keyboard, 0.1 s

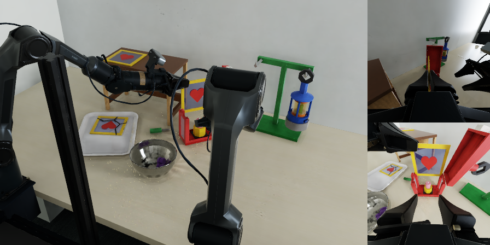R 90 571 902, -30 53 79, 94 1 35, 49. L 3 504 1005, 91 21 35, 36 -1 -93, 4. Camera 706, 0 54 84, 100 0 0

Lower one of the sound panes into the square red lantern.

L> d1 f7 s1 x4
